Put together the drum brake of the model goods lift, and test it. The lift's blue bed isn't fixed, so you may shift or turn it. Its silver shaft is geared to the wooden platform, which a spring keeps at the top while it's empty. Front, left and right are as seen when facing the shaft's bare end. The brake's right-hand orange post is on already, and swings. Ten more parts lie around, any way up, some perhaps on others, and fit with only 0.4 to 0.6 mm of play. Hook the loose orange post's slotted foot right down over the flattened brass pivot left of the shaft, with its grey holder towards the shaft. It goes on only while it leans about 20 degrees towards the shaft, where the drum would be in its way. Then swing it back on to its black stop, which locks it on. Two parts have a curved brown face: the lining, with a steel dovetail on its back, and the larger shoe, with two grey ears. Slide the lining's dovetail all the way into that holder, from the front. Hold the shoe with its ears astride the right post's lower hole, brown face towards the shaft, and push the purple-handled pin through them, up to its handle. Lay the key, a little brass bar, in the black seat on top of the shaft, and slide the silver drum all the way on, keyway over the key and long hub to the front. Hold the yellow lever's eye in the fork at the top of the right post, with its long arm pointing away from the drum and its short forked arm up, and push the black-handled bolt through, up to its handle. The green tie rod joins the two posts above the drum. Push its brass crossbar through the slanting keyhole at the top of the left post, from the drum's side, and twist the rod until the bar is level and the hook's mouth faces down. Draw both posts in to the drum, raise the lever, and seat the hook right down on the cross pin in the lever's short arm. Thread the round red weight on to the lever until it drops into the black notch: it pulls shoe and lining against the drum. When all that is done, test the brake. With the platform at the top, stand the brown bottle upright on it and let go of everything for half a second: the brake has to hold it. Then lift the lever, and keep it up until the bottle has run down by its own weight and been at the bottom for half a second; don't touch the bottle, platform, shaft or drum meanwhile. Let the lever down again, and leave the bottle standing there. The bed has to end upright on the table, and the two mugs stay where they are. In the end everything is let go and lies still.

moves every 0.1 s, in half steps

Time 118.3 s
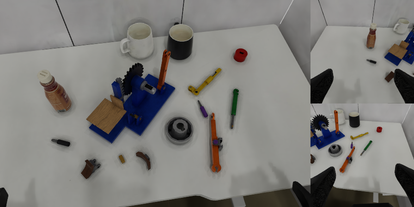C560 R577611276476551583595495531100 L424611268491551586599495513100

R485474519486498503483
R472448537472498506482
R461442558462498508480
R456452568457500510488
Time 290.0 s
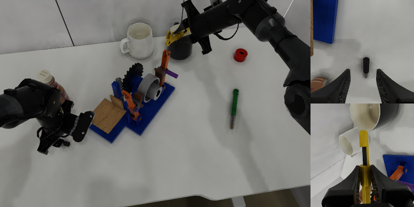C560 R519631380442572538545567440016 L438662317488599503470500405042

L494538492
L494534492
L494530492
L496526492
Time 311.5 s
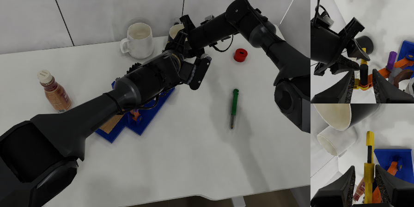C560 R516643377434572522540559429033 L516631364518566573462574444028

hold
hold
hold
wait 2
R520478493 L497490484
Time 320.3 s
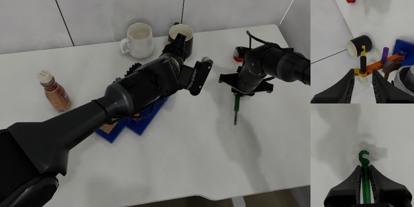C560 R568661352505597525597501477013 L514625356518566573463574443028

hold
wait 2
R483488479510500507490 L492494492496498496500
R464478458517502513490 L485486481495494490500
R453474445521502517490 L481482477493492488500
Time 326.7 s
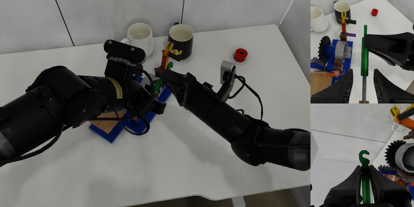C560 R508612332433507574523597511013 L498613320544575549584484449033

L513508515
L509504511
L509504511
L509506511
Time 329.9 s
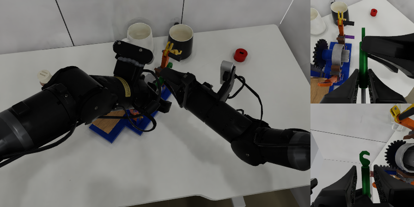C560 R508612332433507574523597511027 L501616323545575549583485447014

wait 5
R521500479
R542498458
R549496441504500496508
R548496437508500492508
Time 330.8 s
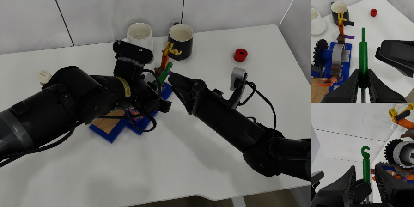C560 R513611325432506573523596513033 L501616323545575549583485447014

R539496438519500483520
R531498440525500475516
R523506449530500468521
R516514461532502466514
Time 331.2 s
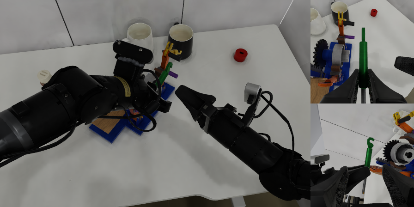C560 R517609317432504573532591525057 L501616323545575549583485447014

R510520470530502462518
R505524476528502461512
R501528484526502459515
R499532488526502457510
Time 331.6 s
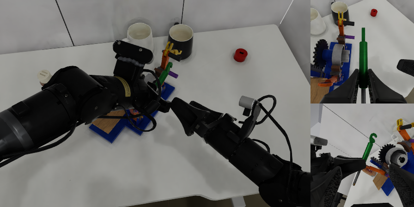C560 R517611313432505573551575542081 L501616323545575549583485447014

R495538490524502455513
R492544492522502455509
R490548493521502455511 L495492516509500511490
R488546495521502455507 L490484530517500523490
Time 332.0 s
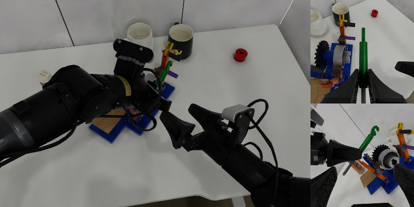C560 R515616312434511574566555551096 L500615325543574551584488447014

R484546497521500453505 L484480541522498531490
R482542497521500453500 L479480545524496535490
R480542497521500455500 L479486549524492537490
R480542497521498455500 L479490549524490537490
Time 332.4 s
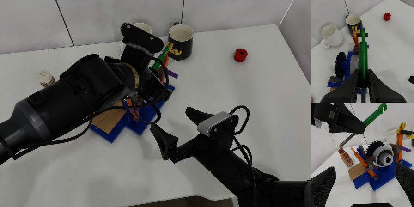C560 R511622311436518575576530558099 L498611333528573562585511448014

R482544495519498455500 L481500551524488537490
R480544495519498455500 L483506551524488537490
R480546493519496455500 L487520551522488539490
R480548493519496455500 L489532551520490541490
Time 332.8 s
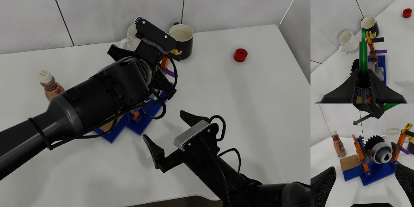C560 R508628310439525575578504562099 L496613342510568573582535455014

R488534495512498469500 L492544540512492537490
R496520498507500482500 L494544528508494529490
R502508500502502494500 L495540518505494522490
R504506500 L495530512503494518490
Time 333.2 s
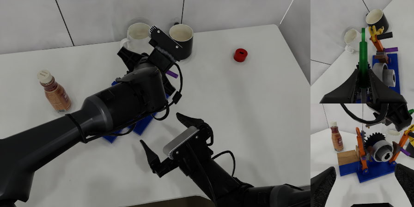C560 R506630309440528575577494563099 L496620347499565576576550459014

R504506500 L495522510503496514490
R504508500 L494516506503496512490
R504506500 L490508497502496508490
R502504500 L487504489502496506490
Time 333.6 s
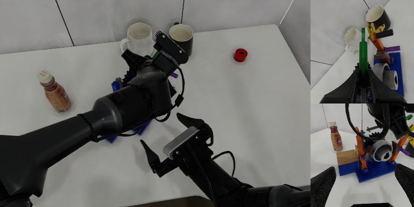C560 R507631309441528576578494563099 L497623348496564576574553459014

L483502483
L481504481
L481500481
L485496487
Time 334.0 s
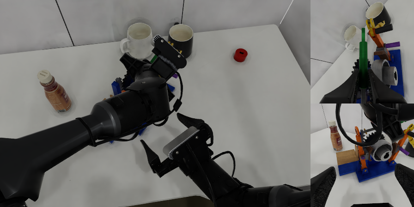C560 R507631309441528576578494562099 L495624347494564576574554460014

L488496491
L490496493
L490496493
L490496493
L490496493
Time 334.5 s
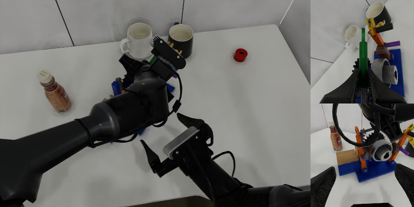C560 R507631309441528576578494562099 L495624346494564577574554460014

L492496496
L494496496
L494498498
hold
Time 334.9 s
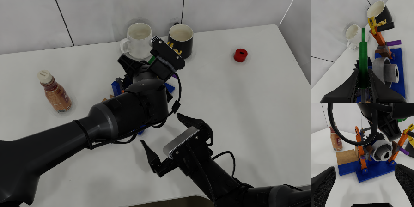C560 R507631309441528576578494562099 L494623345493564577574555461014

hold
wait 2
L496500498502500500490
L494500494504500502490
L496500494
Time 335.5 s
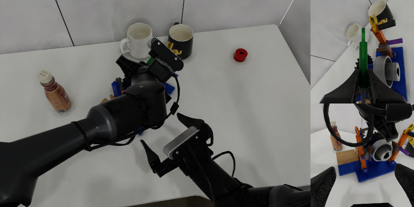C560 R507631309441528576578494562099 L493624345493563577573556461014

hold
hold
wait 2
L498500498
L498500496
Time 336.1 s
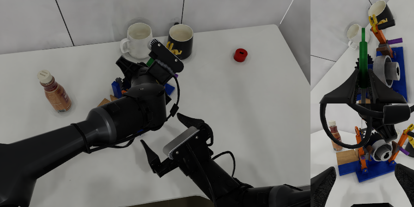C560 R507631309441528576578494562099 L493623344493562578573556462014

L496500496
L498502496
L498502496
L498502496
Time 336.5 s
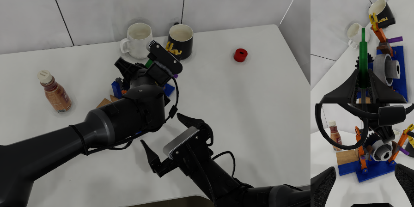C560 R507631309441528576578494562099 L492624344492562578573557462014

L496502494
L494502492
L498502494
hold
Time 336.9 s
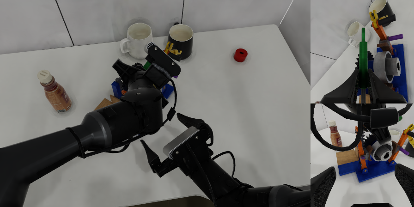C560 R507631309441528576578494562099 L491624342492562578573557462014

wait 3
L500502496500500502490
L496502494
L495502490
L491502489500498502490
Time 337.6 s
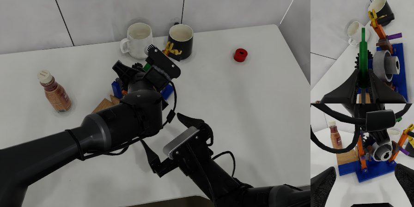C560 R507631309441528576578494562099 L491624341492562578573557462014

L494502494
L496500496
hold
hold
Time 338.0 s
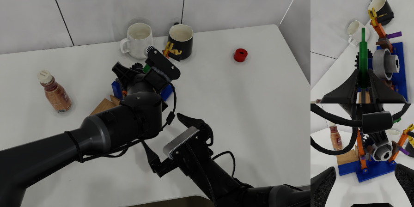C560 R507631309441528576578494562099 L491624341492562578572557462014

hold
hold
hold
hold
hold
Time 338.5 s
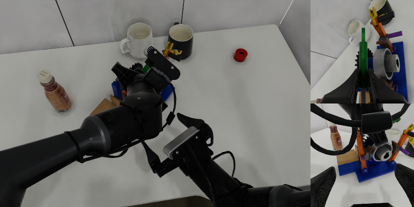C560 R507631309441528576578494562099 L491624341491562578572558462014

hold
L500500500492500492490
L500500502487502483490
L502500502481506475490
L508498504482508469490
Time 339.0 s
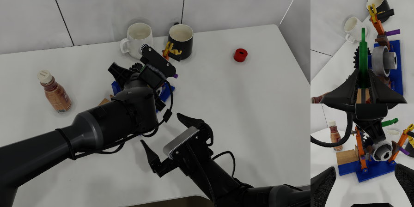C560 R507631309441528576578494562099 L490625340495568573576550458014

L512496505482508467490
L512496505482508467490
L514496503482510467490
L514494505482510465490
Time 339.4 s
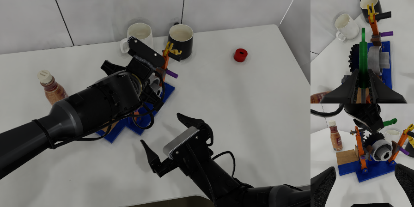C560 R507631309441528576578494562099 L489625340509575565582532452014

L514494505482508465490
L514492507484508465490
L512492507484508465490
L512492509484508465490
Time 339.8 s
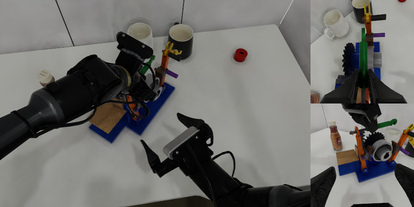C560 R507631309441528576578494562099 L490626339523580556584512447014

L514492509491506475490
L512492509497504484490
L509492511503502490490
L507492512504500494490
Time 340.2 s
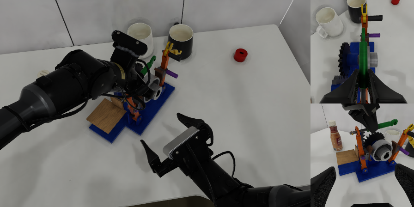C560 R507631309441528576578494562099 L490626339530580552584504445014

L507492512504500494490
L507492510504500494490
L507492510504500494490
L506494508
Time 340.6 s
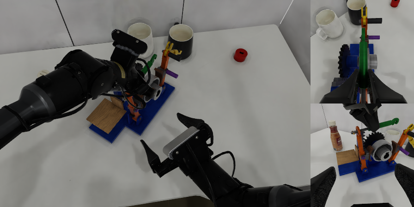C560 R507631309441528576578494562099 L491626340531579552584503446014

L504496506
L502496504
hold
hold
hold
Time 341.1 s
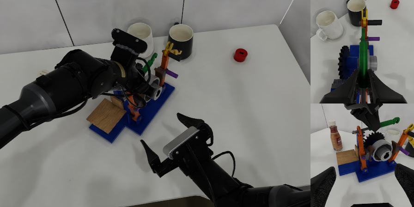C560 R507631309441528576578494562099 L491625340532579553584503446014

R513480519512492499493 L505496510
R524462539522482497493 L511494521500502496490
R520462535522484497500 L509496519
R518458531524478495491 L513496519
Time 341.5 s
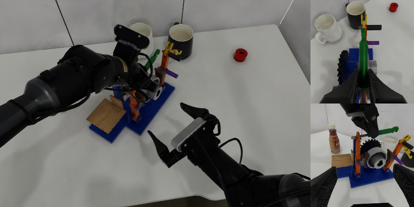C560 R510627315437523574573485567091 L493625343533578553583502445014

R520456533527476491491 L517496521
R524458539531472488486 L511498515
R520464537533470484490 L506502504
R518476541531472478486
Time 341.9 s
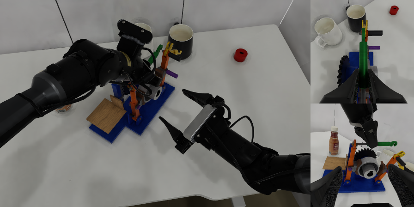C560 R514622321428517568561468573073 L495625346534578553584501445014

R516480545529472476490 L500500496
R515486561527474473486 L500500496
R516498573526476471490 L500500496
R520510581522478471485 L500500496
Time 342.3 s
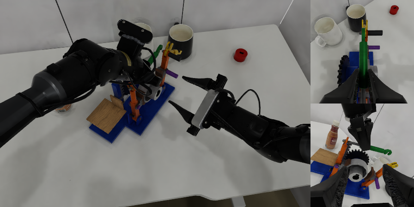C560 R516620330423518561546451574058 L495625346534578553584501445014

R521514583518482473489
R520516575513486475495
R522518575511488479500
R524522579511492481500
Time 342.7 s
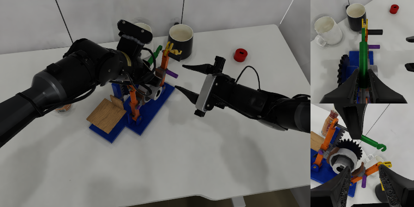C560 R519624342420525554531439573047 L494625346533578553584501445014

R526522582511492481500
R525524584509494482500
R525526584509494484500
R526526578507496486500
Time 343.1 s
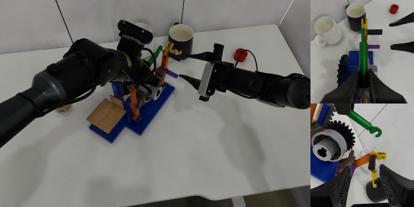C560 R522630357420530552519432570047 L495625346533578553584501445014

R521518555505498490500
R517514547504498492500
R516512543504500494500
R516510543504500494500
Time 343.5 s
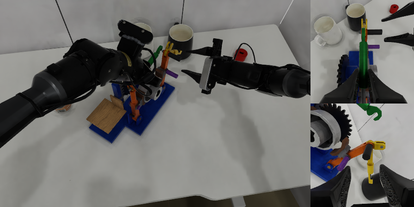C560 R524634364420533550514429569047 L495625346533578553583501445014

R516508537504500494500
R514504533
R514502529
R513502527502502498500
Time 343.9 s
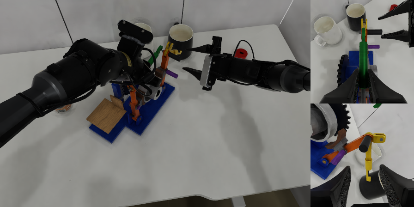C560 R525636367420534550512428568047 L495625346533578553583501445014

R513502525
R513500525502502498500
R513500525
R511496519
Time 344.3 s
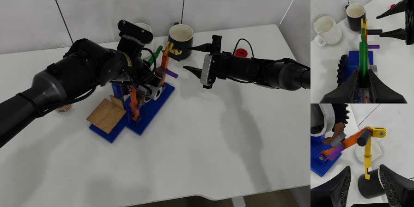C560 R525637370420535550510427568047 L495625346533578553583501445014

R509494515
R509492511
R509490511
R509490511
R507490510
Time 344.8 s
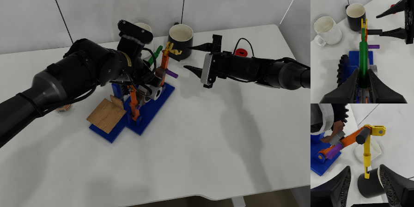C560 R526637370421535550511427568047 L495625346533578553583501445014

R508492508
R504496506
R502498502
hold
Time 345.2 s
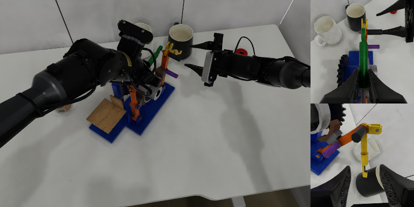C560 R527637371421534551511427568047 L495625346533578553583501445014

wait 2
R481504511
R469510520
R467512520
R463514518
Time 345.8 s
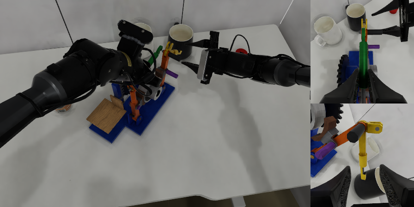C560 R524638374421535551511426567047 L495625346533578553583501445014

R467512516
R469510516
R473510513
R475508509
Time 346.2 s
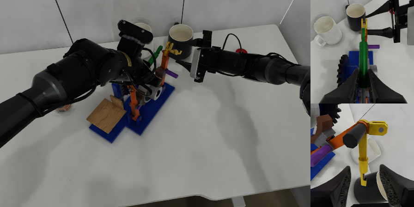C560 R520640377421535551511426567047 L495625346533578553583501445014

R482506505
R482506507
R482506507
R479506509
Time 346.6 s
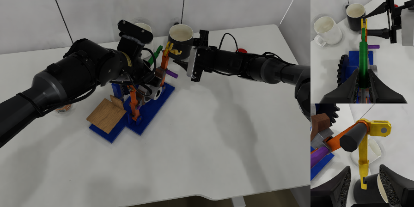C560 R518641378422535551511426567047 L495625346533578553583501445014

R482504505
R486504503
R490502499
R492502500
